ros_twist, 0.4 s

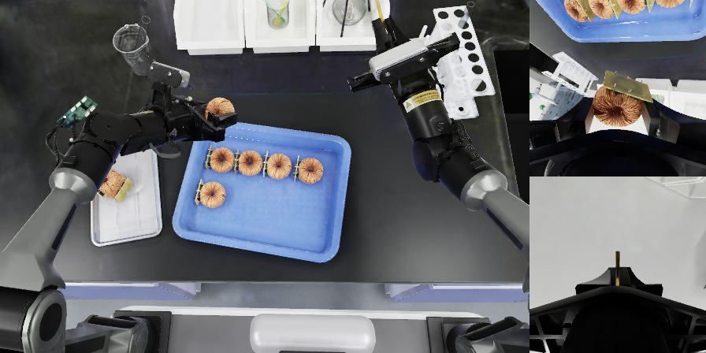R 457 -137 321, 95 29 7, -26 92 -29, 4. L 374 141 208, 52 -59 -61, 50 80 -34, 53. Camera 2 4 856, 36 7 -93, 2 -100 -7

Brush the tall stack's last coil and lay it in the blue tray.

right_twist: {linear: {x: -0.011, y: -0.113, z: 0.006}, angular: {x: 0.57, y: 0.09, z: -0.27}}
right_gripper: {position: 0.000}
left_twist: {linear: {x: -0.059, y: -0.013, z: -0.077}, angular: {x: 0.43, y: 0.07, z: -0.50}}
left_gripper: {position: 0.012}
